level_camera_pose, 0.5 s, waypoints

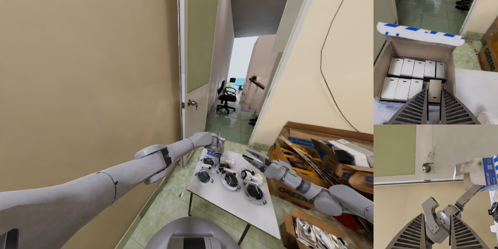R 363 476 462, -70 -11 71, -13 99 2, 43. L 256 604 627, 38 73 56, 90 -16 -41, 21. Base. Camera 687, 0 50 86, 100 1 0
R591619365430489571487599502043 L564651407538573556590484459021 B500500500

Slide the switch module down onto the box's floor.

R591619366430490570487599501045 L564651407538573557590485460036
